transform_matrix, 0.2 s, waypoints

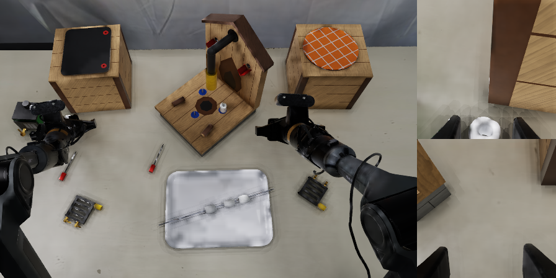R 432 -174 73, 64 11 -76, 6 -99 -9, 48. L 482 398 19, 76 17 -63, 22 -98 0, 31. Camera 4 6 852, 45 0 -89, 0 -100 -1
right matrix: 0.769 0.061 0.636 0.432 -0.013 -0.994 0.110 -0.174 0.639 -0.093 -0.763 0.073; gripper: 0.048
left matrix: 0.615 0.219 0.758 0.482 0.139 -0.976 0.169 0.398 0.776 0.001 -0.630 0.019; gripper: 0.031

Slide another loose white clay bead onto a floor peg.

right matrix: 0.734 0.060 0.676 0.423 -0.021 -0.994 0.111 -0.223 0.679 -0.096 -0.728 0.066; gripper: 0.050
left matrix: 0.608 0.219 0.763 0.483 0.133 -0.976 0.174 0.399 0.783 -0.004 -0.623 0.021; gripper: 0.023
